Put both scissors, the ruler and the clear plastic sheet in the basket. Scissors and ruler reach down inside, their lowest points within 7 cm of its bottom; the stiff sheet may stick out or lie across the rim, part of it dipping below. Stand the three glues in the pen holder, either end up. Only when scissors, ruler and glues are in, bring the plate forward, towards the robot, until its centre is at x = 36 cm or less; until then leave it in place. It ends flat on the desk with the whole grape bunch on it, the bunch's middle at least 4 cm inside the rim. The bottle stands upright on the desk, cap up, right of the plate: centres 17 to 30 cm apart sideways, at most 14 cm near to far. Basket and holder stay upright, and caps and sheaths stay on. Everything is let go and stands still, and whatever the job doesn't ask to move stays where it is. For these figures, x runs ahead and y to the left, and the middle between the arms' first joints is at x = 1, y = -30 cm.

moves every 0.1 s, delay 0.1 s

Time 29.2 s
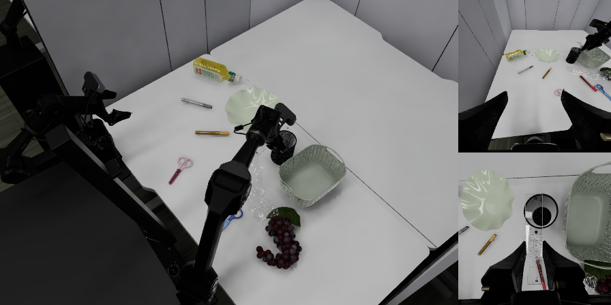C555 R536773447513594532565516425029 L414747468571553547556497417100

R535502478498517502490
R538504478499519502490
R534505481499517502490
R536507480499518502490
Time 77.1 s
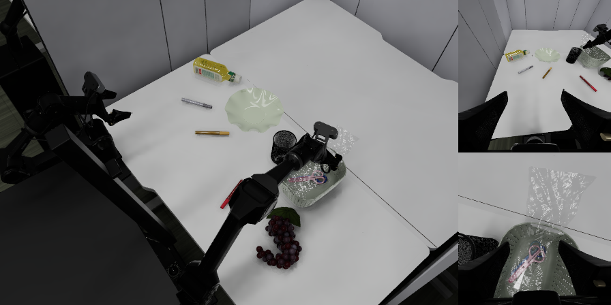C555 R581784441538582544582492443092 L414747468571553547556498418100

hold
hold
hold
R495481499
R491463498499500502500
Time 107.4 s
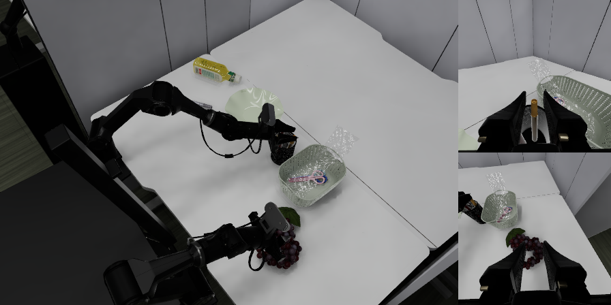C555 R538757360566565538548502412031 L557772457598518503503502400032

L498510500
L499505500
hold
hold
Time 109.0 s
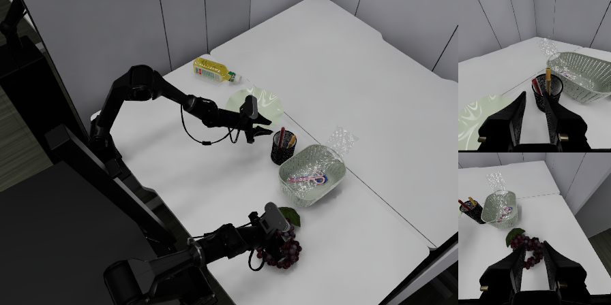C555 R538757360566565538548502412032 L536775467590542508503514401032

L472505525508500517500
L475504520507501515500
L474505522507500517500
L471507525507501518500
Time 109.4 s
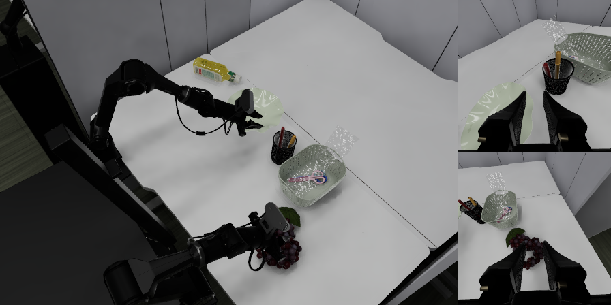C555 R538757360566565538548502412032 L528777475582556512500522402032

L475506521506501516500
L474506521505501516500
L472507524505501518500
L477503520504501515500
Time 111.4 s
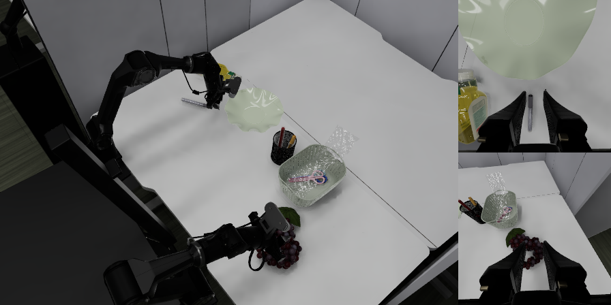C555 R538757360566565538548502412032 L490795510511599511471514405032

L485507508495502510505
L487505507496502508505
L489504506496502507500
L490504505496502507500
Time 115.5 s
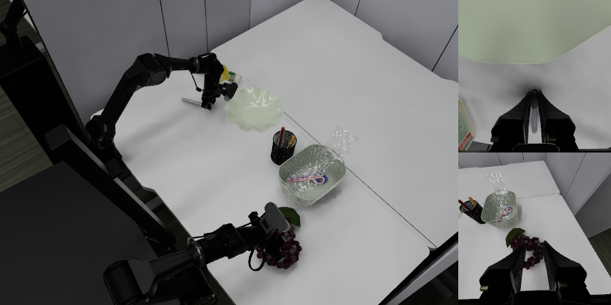C555 R538757360566565538548502412032 L481808518490599502466499406013

L499503499
L499503500
L499503500
L499503500
L499503500
L499502500
L503484497501500498490
L507465494502499496490
L518452485506498490490
L531440478510497482490
L540438471511498477490
L544439471511498474490
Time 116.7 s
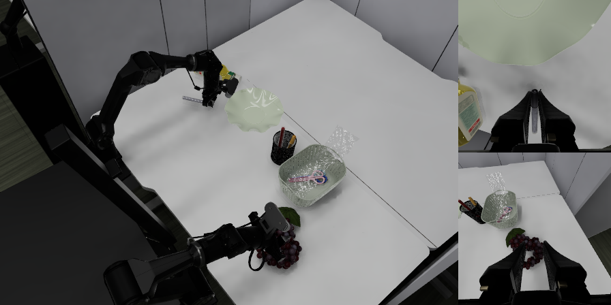C555 R538757360566565538548502412032 L483799515496600506469504405013

L542441472509497473490
L541442472508496472490
L541442472506496472490
L541441471505497471490
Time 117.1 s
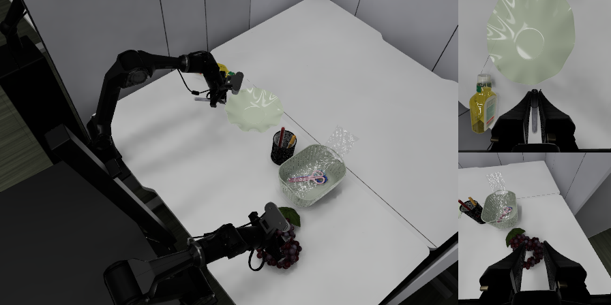C555 R538757360566565538548502412032 L496785506521596517475522406013

L541441470503497471490
L542441469501498471490
L543443467499498471490
L544444465498499471490
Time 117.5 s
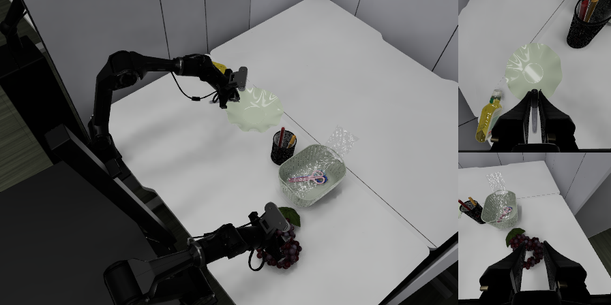C555 R538757360566565538548502412032 L508772497546586521486530406013

L542449466496499473490
L539454468495499475490
L535457471495500477490
L535459471495500478490
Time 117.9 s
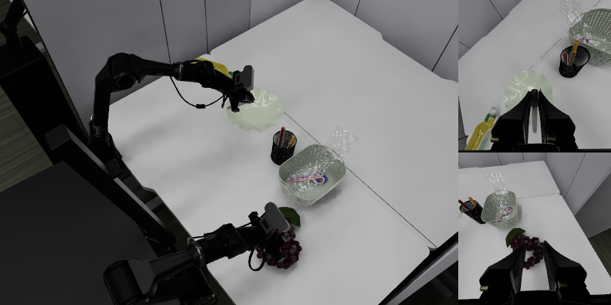C555 R538757360566565538548502412032 L522761486567572519496529404013

L537461470494501479490
L538462469493501479490
L538463469493502479490
L538463468492501479490
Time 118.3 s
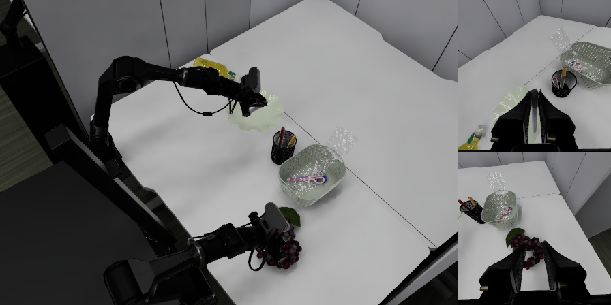C555 R538757360566565538548502412032 L531757479578561515500524403013

L538463468492501479490
L537463468491502480490
L533464470492503481490
L528465474493503483490
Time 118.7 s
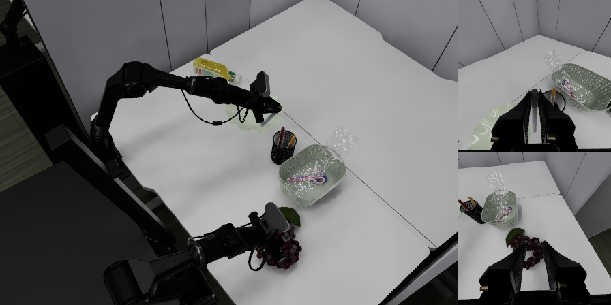C555 R538757360566565538548502412032 L544753469588547509503514401013

L524466478494502484490
L516469484496501488490
L512475487496501489490
L510479489496501491490
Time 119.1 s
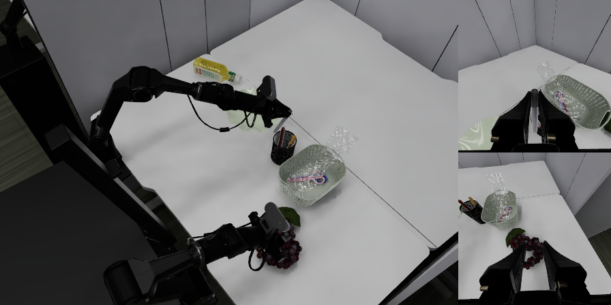C555 R538757360566565538548502412032 L551751463592539506503508400013

L509481489495501491490
L508482489495501492490
L508482489496501492490
L507482489497501492490
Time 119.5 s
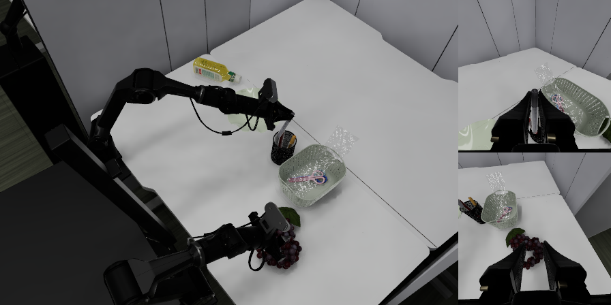C555 R538757360566565538548502412032 L553753462593536505504502400013

L507481489497501492490
L507480490497501492490
L505478492497501493490
L504476493498501494490
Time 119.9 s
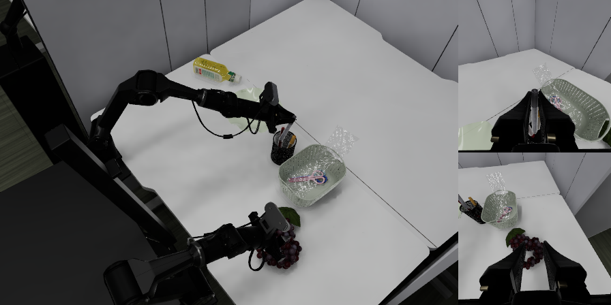C555 R538757360566565538548502412032 L554755461594534504504500400013

L503475494499501494490
L503474494500501494490
L503474494501501494490
L502474494501501494490
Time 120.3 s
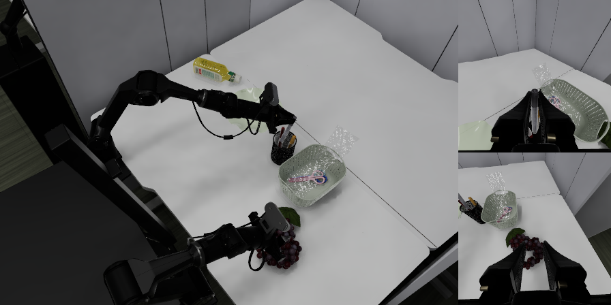C555 R538757360566565538548502412032 L554756460594533503504498400013

L502477495501501495490
L501482497500500496490
L500487499
L500493500
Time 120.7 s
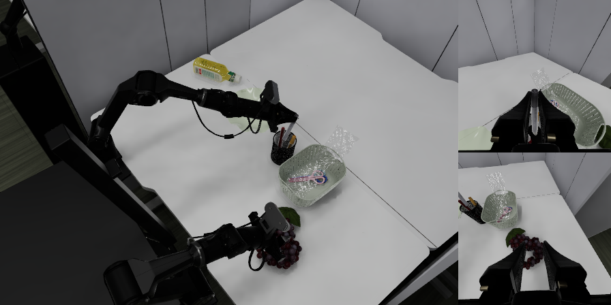C555 R538757360566565538548502412032 L555751459595530503503498400013

L500497500
hold
hold
hold
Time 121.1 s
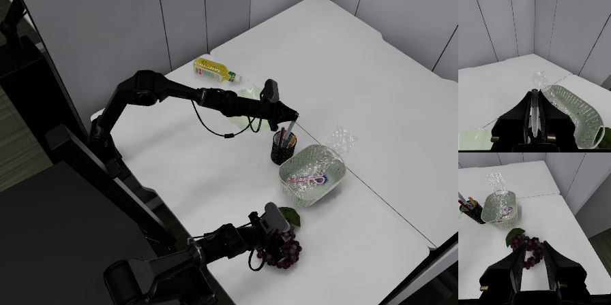C555 R538757360566565538548502412032 L555750459596529503503498400013

L498516499
L496531498
L496533498499501501490
L496542497
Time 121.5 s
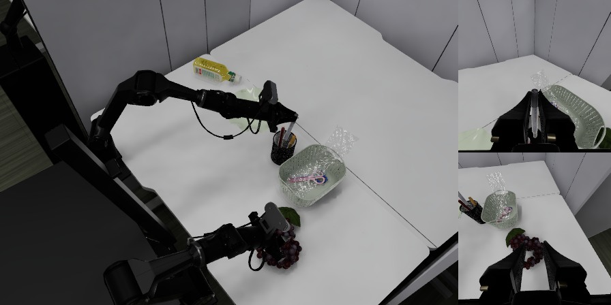C555 R538757360566565538548502412032 L555751459596527503503498400013

L496547497499500503490
L496547497
L496541498
L496535498
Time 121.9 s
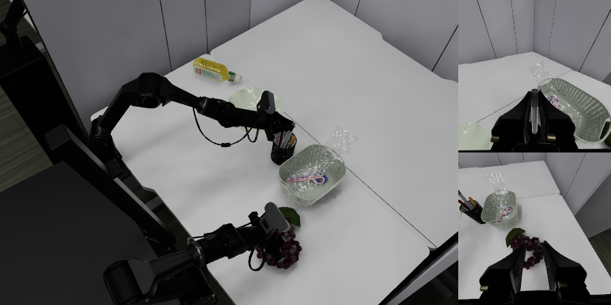C555 R538757360566565538548502412032 L554762458596527502503497400013

L496530498
L496528499
L497526498
L497524499
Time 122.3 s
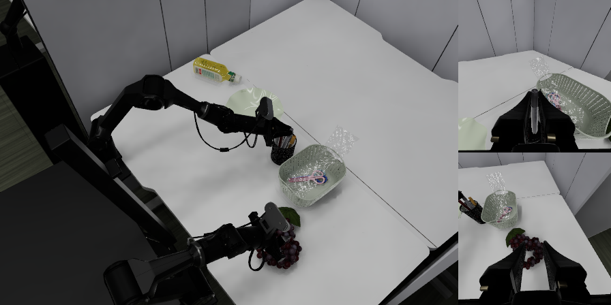C555 R538757360566565538548502412032 L553768457596527502503497400013

L496523499
L496523499
L496523499
L497522499
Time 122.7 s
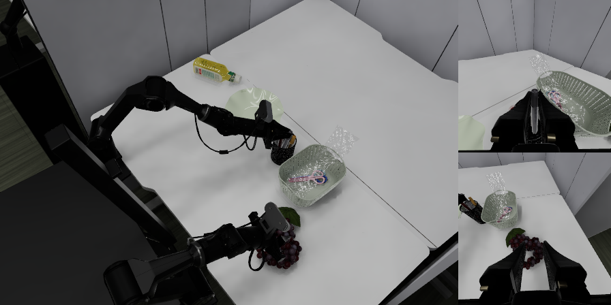C555 R538757360566565538548502412032 L553771457596527502503497400013

L497519499
L497516499
L497514499501500502521
L497514499501500502521
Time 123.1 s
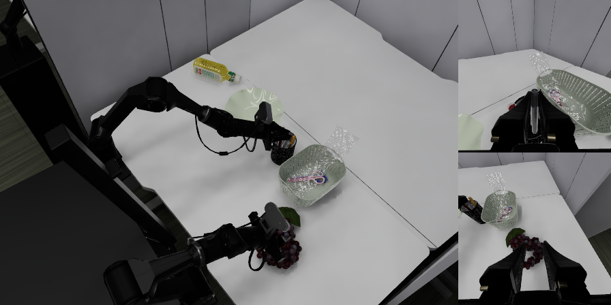C555 R538757360566565538548502412032 L553773457596527502503498400015

L497514500500500502515
L497513500
L498509500
L499504500
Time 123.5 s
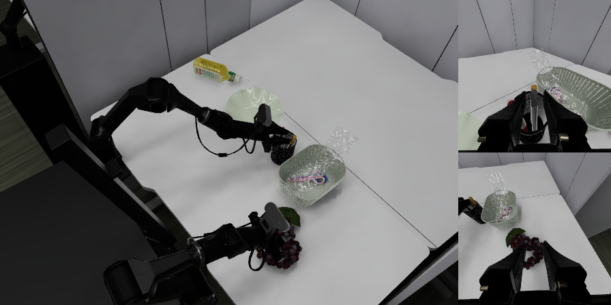C555 R538757360566565538548502412032 L552775457596528502503498400032

hold
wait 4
L486496503501500502500
L471492505502500503500
L470488507502499502500
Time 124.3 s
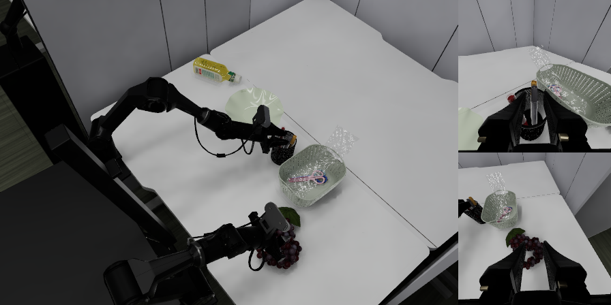C555 R538757360566565538548502412032 L549778456595531502503498400032

L474486519506499504505
L476489530510498507505
L478494533511498509500
L479500537512498513505
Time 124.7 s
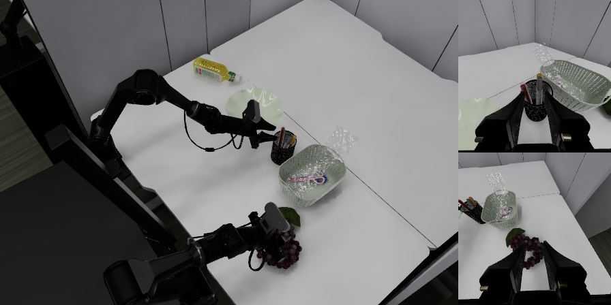C555 R538757360566565538548502412032 L540774461593535505504503400037

L479503539512498515505
L482504534511499513500
L481504535511499514505
L480504538511499515505
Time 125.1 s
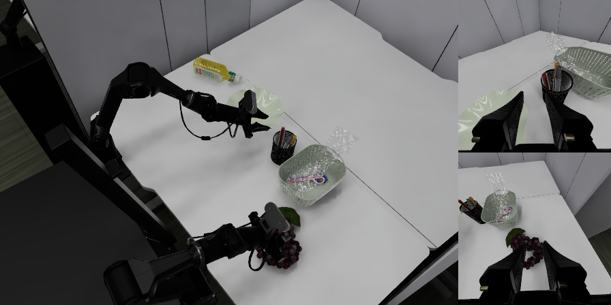C555 R538757360566565538548502412032 L534775473588546512505515401042

L482503535510500514500
L482501537509500514505
L482498540509499513505
L483497538509500513500
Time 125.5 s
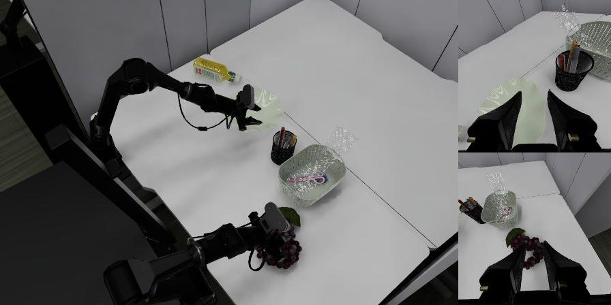C555 R538757360566565538548502412032 L528779483579559517502526403049

L483497540509500513506
L482497541509501514505
L482497539508501514500
L481498539507500514506
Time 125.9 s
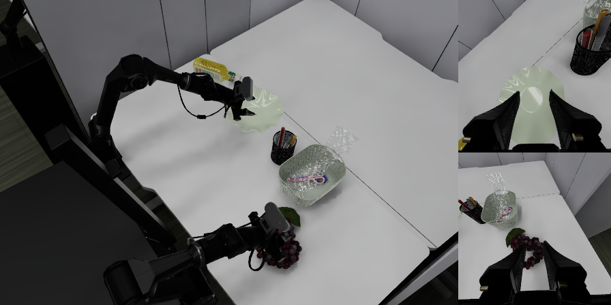C555 R538757360566565538548502412032 L523780496570568523496535407054

L480499541506500515506
L480501541507501515500
L478504542506501516506
L477506542506501517506
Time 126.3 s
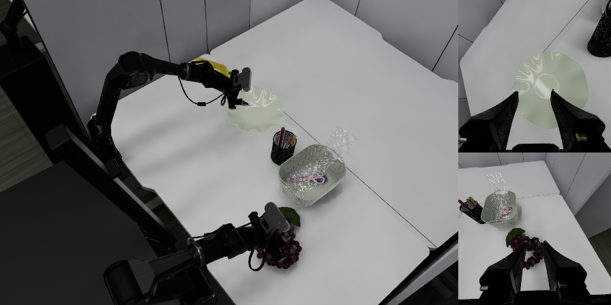C555 R538757360566565538548502412032 L517780508560575527491540409061

L477506542505502517500
L483503530503502513500
L483503530503502512505
L481503533503501513505
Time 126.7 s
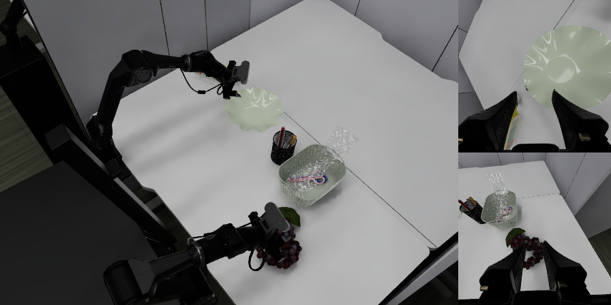C555 R538757360566565538548502412032 L512781520549582531484543411065

L478504539503502515500
L481503530502501512500
L480503531501501512506
L479503534501501513506
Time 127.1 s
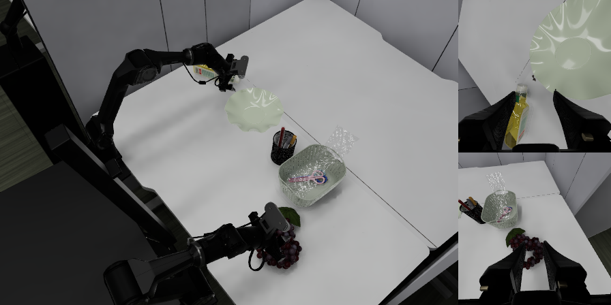C555 R538757360566565538548502412032 L506783531538587532477543413071

L478503539501502515500
L481502529501502511500
L479502529501502511506
L479503532501502511506
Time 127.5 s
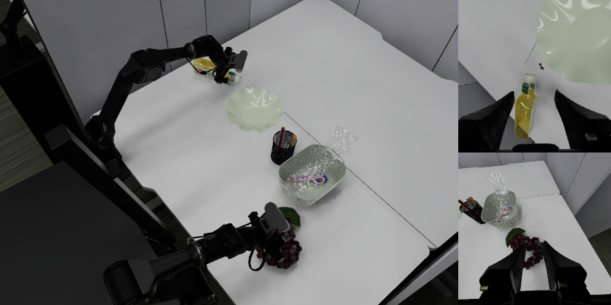C555 R538757360566565538548502412032 L502784540529590533471541414075

L479502533501502511500
L479502529500501510500
L481501524500501509505
L484500520500501507505
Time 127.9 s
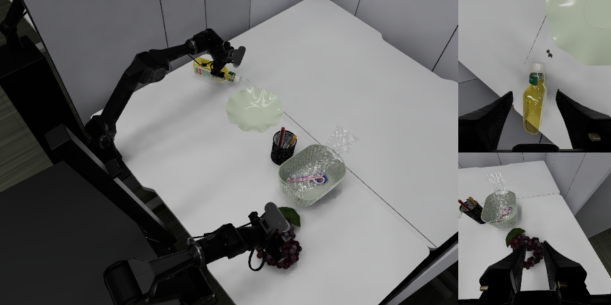C555 R538757360566565538548502412032 L497786551521592533465539415082

L486500517500501506500
L487500514500501505500
L488500511500500504500
L489499510500500504500
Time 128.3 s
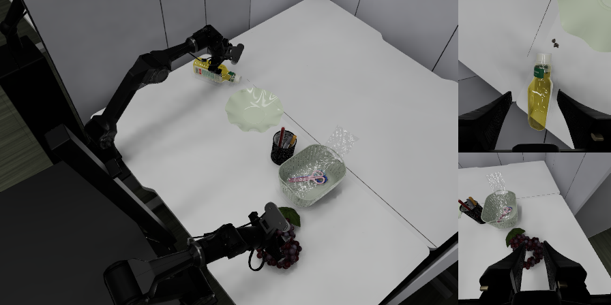C555 R538757360566565538548502412032 L495787556517593534462538415085

L490498510500500504500
L489498510500500504500
L489499509500500504500
L490499507500500503500
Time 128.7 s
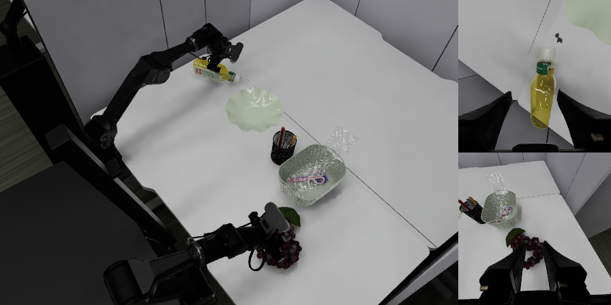C555 R538757360566565538548502412032 L494787559516593534461538416085

L492499504
L493498503
L494498502
L494498502
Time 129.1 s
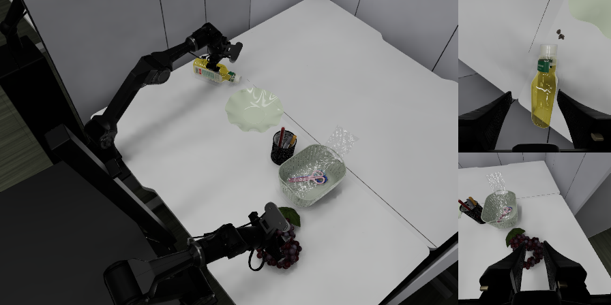C555 R538757360566565538548502412032 L493787560515593534461537416085

L494498502
L495498502
L496498501
L498499500
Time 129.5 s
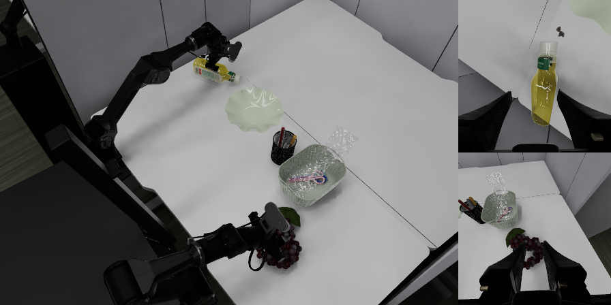C555 R538757360566565538548502412032 L492787560514593534460537416085

hold
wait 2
L500508500499500502500
L499517500498500503500
L499524500498500504500
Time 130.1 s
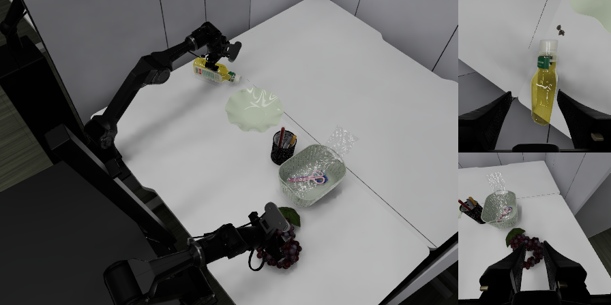C555 R538757360566565538548502412032 L492788560513593534460536416085

L499528500498500504500
L499518500
L500515501500500502500
L500514501500500502500
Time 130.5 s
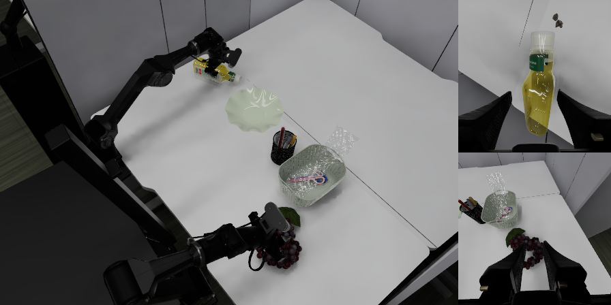C555 R538757360566565538548502412032 L490795560508595531458532415085

L500516501
L502512501
L503509501500499500500
L503509501
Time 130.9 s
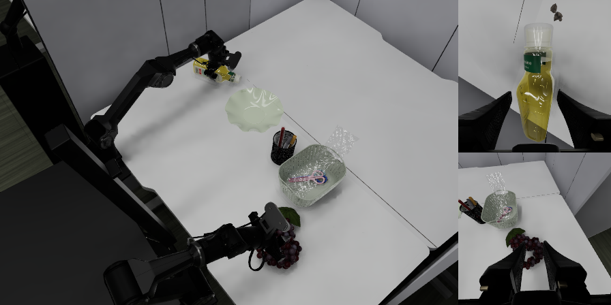C555 R538757360566565538548502412032 L489799560506595531457530415085

L502509501500499500500
L502510500
L502510500500500501500
L502509500
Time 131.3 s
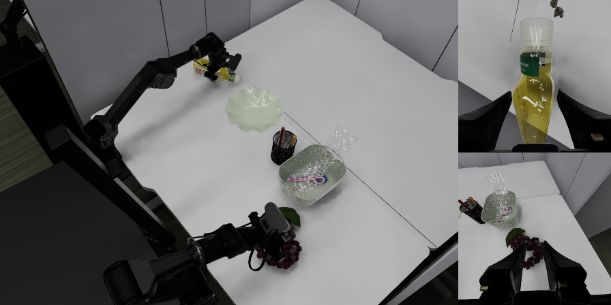C555 R538757360566565538548502412032 L489802560505595530457529414085

L503505500
L503502500
L503501500
L503501499
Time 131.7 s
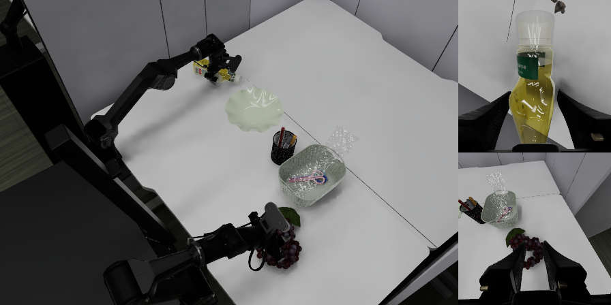C555 R538757360566565538548502412032 L489804561504595530457529414085

L503501499500500500460
L503501499500500500460
L502501498500500500460
L502500498500500499460
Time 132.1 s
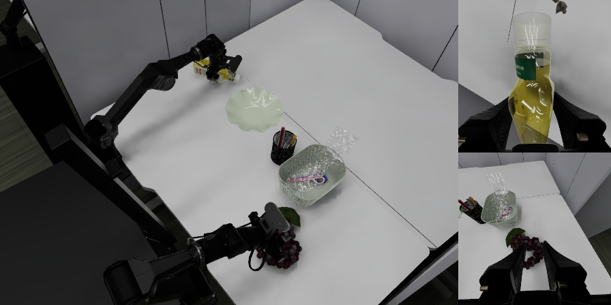C555 R538757360566565538548502412032 L489804561504595531457529414061

L502500498500500499460
L502500499500500500460
L502500499500500500460
hold
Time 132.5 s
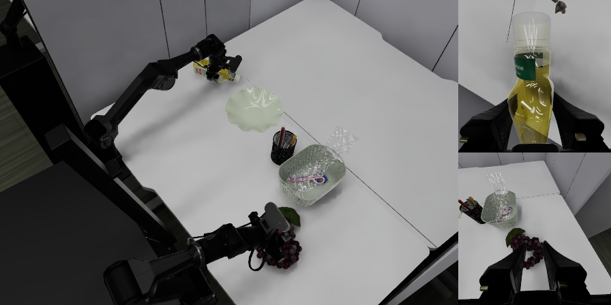C555 R538757360566565538548502412032 L489804561504595530457529414058

hold
hold
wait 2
L504481493501500497490
L506464487502500494490
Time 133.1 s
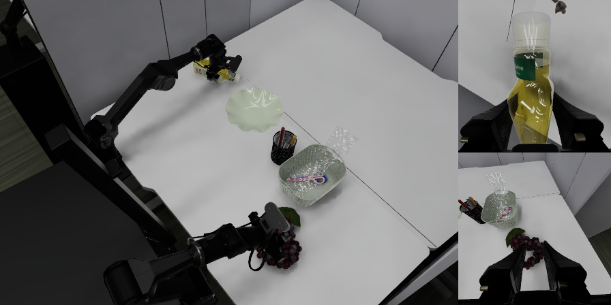C555 R538757360566565538548502412032 L489804560504595530457529414058

L510460476502500491490
L516454472504500487490
L520451472506499484490
L518456481506499486490
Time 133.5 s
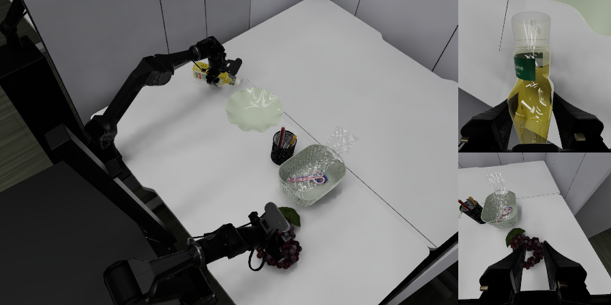C555 R538757360566565538548502412032 L490800550507596527459528413057

L517458481506499485490
L516459478506499483490
L517458474505499481490
L517461481505500483490
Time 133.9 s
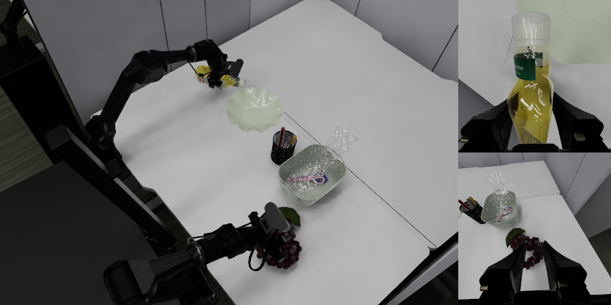C555 R538757360566565538548502412032 L494793540516594530463534413057

L518460479505500482490
L518458477505499480490
L519456473505499478490
L517461481505499481490
